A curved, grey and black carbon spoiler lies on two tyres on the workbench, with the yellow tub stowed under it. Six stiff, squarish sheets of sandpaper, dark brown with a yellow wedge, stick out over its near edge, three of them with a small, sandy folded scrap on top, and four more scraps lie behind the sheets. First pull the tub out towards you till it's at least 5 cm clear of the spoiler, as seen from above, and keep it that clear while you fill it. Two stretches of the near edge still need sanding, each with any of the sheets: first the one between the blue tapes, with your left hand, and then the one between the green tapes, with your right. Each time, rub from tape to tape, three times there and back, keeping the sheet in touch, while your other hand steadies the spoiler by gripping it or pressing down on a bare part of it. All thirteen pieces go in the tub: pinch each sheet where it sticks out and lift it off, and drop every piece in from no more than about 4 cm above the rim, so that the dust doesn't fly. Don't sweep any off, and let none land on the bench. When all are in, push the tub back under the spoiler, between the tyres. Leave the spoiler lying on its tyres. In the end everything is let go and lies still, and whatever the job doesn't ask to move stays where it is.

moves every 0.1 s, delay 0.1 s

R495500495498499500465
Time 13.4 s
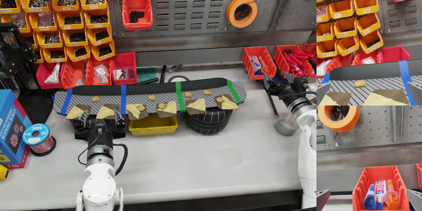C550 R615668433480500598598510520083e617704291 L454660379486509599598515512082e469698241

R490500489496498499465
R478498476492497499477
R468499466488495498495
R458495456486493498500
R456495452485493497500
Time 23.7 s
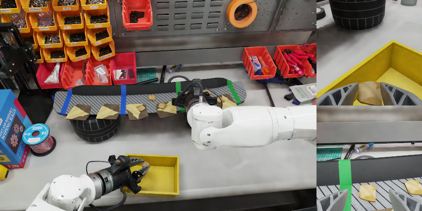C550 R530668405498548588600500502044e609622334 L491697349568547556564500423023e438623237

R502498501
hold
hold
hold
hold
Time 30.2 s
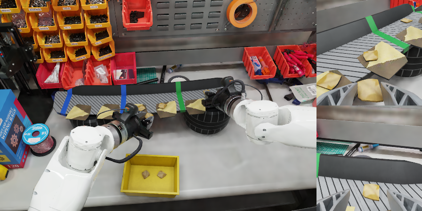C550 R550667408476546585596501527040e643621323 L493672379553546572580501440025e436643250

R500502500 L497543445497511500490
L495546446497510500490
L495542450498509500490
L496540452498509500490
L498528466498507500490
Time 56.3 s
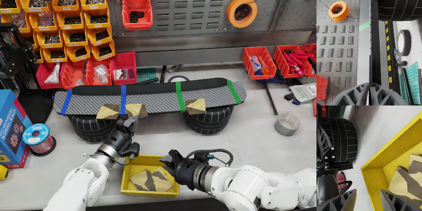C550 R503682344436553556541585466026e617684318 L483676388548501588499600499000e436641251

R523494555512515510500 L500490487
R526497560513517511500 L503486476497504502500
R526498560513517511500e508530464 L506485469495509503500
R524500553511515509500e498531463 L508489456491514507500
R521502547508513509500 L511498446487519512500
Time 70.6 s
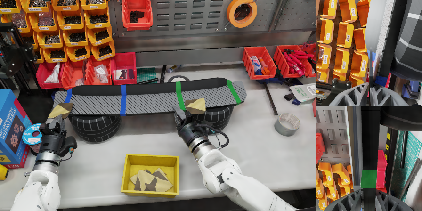C550 R514678396455500589500600500013e614703295 L416675387497498600521598502000e436641244

L572501500
L578501499
L582500500
L582500501
L575500502
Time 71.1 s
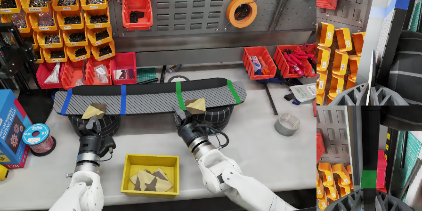C550 R514678396455500590500600500013e614703295 L449675387497498600523597502001e436641243

L566500501
L548503501500501513500e502522513
L537506501500501527500e503521511
L514498494500499517500
L507490488499500503500
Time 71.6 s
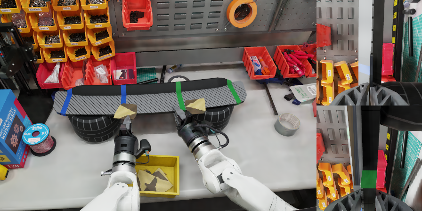C550 R514678396455500590500600500013e615703295 L474676387499498600501600502000e436648249

R500500500500500500518 L504486481498506500500
R500500500500500500518 L505484477497511501500
R501499492500499500513 L506487471494519503500
R502499484 L511489468491526503500
R510499472 L509497462487528508500
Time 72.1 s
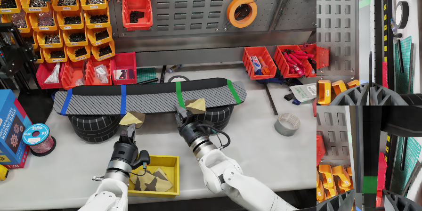C550 R515678396456500590500600500030e616703294 L481674374522508597499600492000e437634237

R515499462 L509504458486528511500
R524498469497504499489 L510512453484529514500
R529497480494508498489 L510518451482530517500
R534492488493511499493e496506486 L508515458485527516500e501490505
R537491492492512498500e489508484 L507511465488523513500e498495511
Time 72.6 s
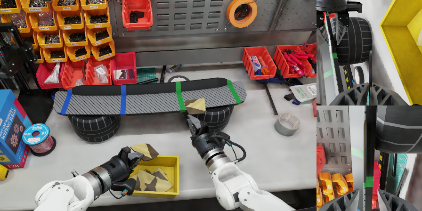C550 R531677384468507594503600494020e623704288 L489683347564548560463588469000e441622227

R527495494493509500500 L505517477491516508500
R516494496497505500500 L504520489496509504500
R506498497 L502522497498504502500
R500497498e490505489 L501519501
R498499498e490505488 L500510502
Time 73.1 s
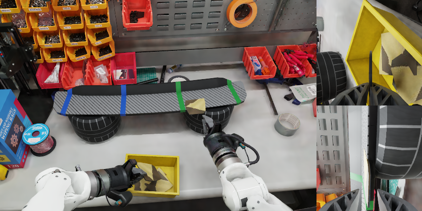C550 R539675383477513596504599487020e620706284 L491694339568560543450580468000e439623231

R498501498 L499502502
R498499498 L499497503
R498498498 L499497503
R498499498 L499497503
R498500499 L499497503
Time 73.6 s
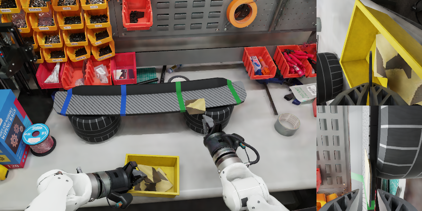C550 R539675383477514596504599487020e618707282 L491695339568559543450580468000e439624232

L499498503
L500498502
L500498501
hold
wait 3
R499501505504500501500 L500500500500500500526
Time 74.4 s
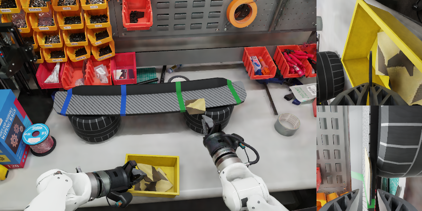C550 R539675383477514596504599487020e618707282 L491694340568559543450581468000e439624232

R498502511509500503500 L500500500500500500526
R497508518509501502500 L500500500500500500519
R496510523509501501500e492503491
R496506523505500501500e486503495 L499491499
R499507522 L498481498
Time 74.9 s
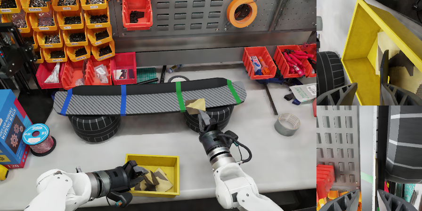C550 R536676391476498597500600502020e618707280 L491693339568559543451581468025e439623231

R500500514500501500481 L494473503502498499500
R501498506501501500481 L491469508504496498500
R501499501500501500492 L487478524508491494500
L483487540512486490500e497505506
R496496498 L479496552514481486500e493515513
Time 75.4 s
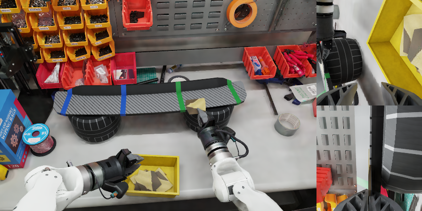C550 R536676394477498597500600502001e614708281 L487680347567549555460587472025e440622230

R492492495 L476498559516479484500
R478493493 L477499560516479484500
R467496494e468502499 L477499558516479485500
R467501496e469502496 L486500547512485488500
R476505497 L495504537508490491500
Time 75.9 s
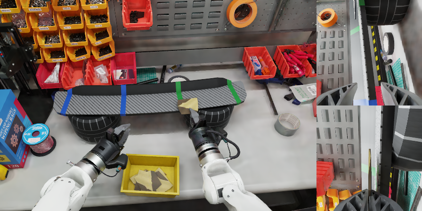C550 R527674392477498597500600502001e607708281 L476676377549512586492599491025e436636240

R486507499 L502504531505495495500
R492507499 L510505528503498497500
R497505500 L509503524503499498500
R499502500e495501492 L509502520503500499500
Re495501492 L503502511501500500481
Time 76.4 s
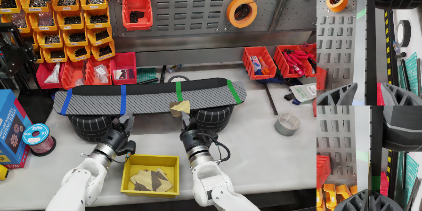C550 R521676391476498597500600502001e602708280 L478678391544501590500600499025e436649250

R502501501 L501501504500500500481
R502501501 L499501501500500500490
R502501501 L500501501500500500495
L500501501500500500495
L500501501500500500495
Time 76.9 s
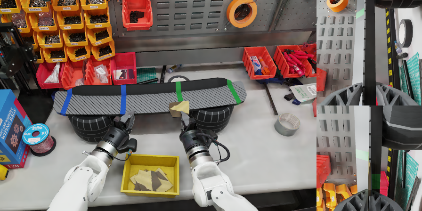C550 R521676391477498597500600502001e603708280 L479678393544500590500600500013e437652252

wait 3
R507498501504500483500
R513495502509500466500
R533497505506501477500
R548500506501500493500
R564502509
R572502511e549495477
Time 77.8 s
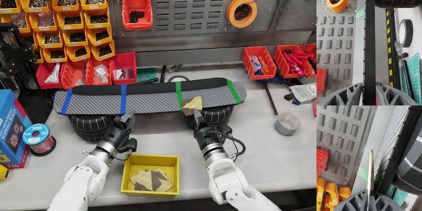C550 R539674393475498597528595510001e619706281 L479678393544500590500600500013e437652252

R576502513e547492473
R577503513
R571502513
R563502512
R546505512495501516500
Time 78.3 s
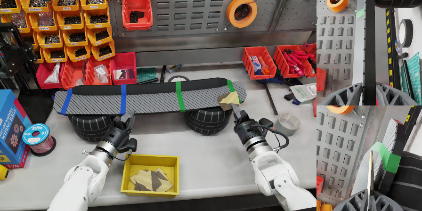C550 R573674399475498597528595510001e637703271 L479678393544500590500600500013e437652252

R533508513491501534500e481512478
R507503502491501536500e464519481
R489496492492501531500
R463496487496499517500
R447500487499499505500
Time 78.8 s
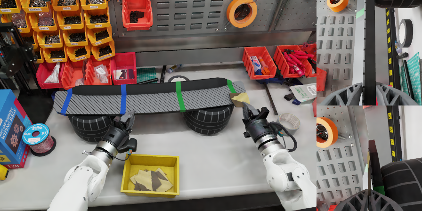C550 R577675400478498598481598498001e629706264 L479678393544500590500600500013e437652252

R430501486
R423501486
R418501486499497501500e448507510
R419501486499497501500e444504507
R427501488
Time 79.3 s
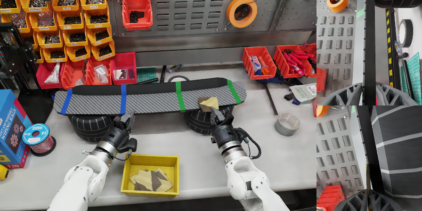C550 R545675395478498598479598498001e611710269 L479678393544500590500600500013e437652252

R435501490
R451504493502499488500
R463506494505499476500
R491501498508499466500
R511495500510499461500
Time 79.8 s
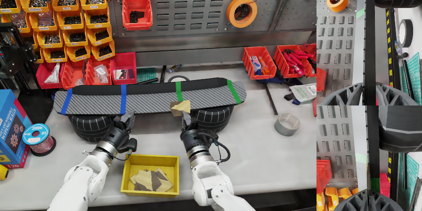C550 R521676391477498597502600502001e599709275 L479678393544500590500600500013e437652252

R536497505506500476500e533500505
R549500507501500493500e535502489
R566502510
R573502511
R577502512
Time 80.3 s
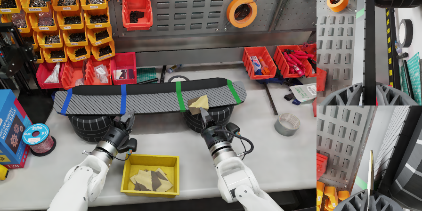C550 R546674395475498597528595510001e619707275 L479678393544500590500600500013e437652252

R577502513
R570502513e536489478
R563502512e526490479
R547505512495501517500
R535508513491501534500
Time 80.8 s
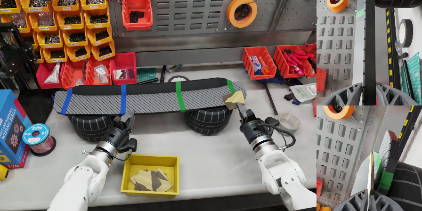C550 R577675401476498597520598507001e633704267 L479678393544500590500600500013e437652252

R507503503491501535500
R488496493493501530500
R462496487496499518500
R446500487498499506500
R430501486
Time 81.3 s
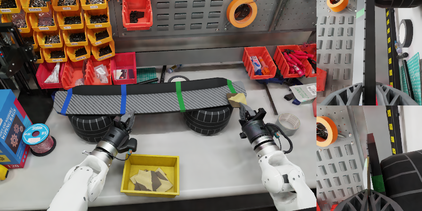C550 R573675399479498598479598498001e621708262 L479678393544500590500600500013e437652252

R423500485e456506507
R419500485500497501500e451504506
R420500486
R427500489
R456500493e479498509 Le500500500
